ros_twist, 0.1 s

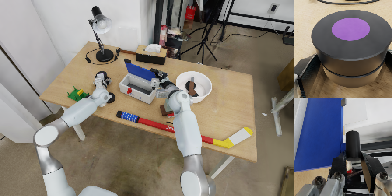R 767 -24 225, 79 57 -23, 33 -7 94, 20. L 808 387 9, 80 43 -42, 47 -88 0, 76. Camera 30 -184 952, 58 17 -79, 28 -96 0

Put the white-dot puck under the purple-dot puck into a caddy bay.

right_twist: {linear: {x: 0.000, y: 0.000, z: 0.000}, angular: {x: 0.00, y: 0.00, z: 0.00}}
right_gripper: {position: 0.000}
left_twist: {linear: {x: 0.004, y: -0.005, z: 0.059}, angular: {x: 0.00, y: 0.00, z: 0.00}}
left_gripper: {position: 0.035}
